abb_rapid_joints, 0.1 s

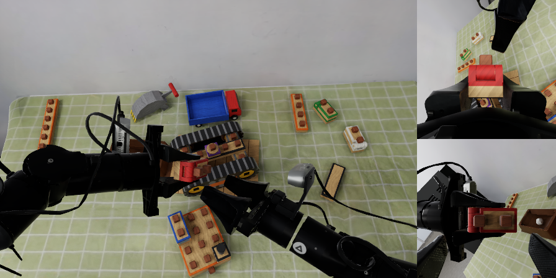R joints 53 71 -22 -2 -43 53, 209 2 257, 55 84 -3, 55 -39 -73, 81. L joints -17 71 -47 -68 47 -44, 254 55 244, 32 -80 -52, -78 9 -62, 31. Camera 13 -3 711, 54 5 -84, 1 -100 -5
T_ROB_R: MoveAbsJ [53.3,71.5,-21.9,-2.0,-42.8,52.5], vmax, fine, tool0;
T_ROB_R: g_MoveTo 81.5;
T_ROB_L: MoveAbsJ [-16.5,71.3,-46.9,-67.9,46.5,-43.9], vmax, fine, tool0;
T_ROB_L: g_MoveTo 31.1;

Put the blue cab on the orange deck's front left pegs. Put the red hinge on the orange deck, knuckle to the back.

T_ROB_R: MoveAbsJ [52.5,72.1,-21.8,-2.0,-43.6,52.3], vmax, fine, tool0;
T_ROB_R: g_MoveTo 81.4;
T_ROB_L: g_MoveTo 17.4;
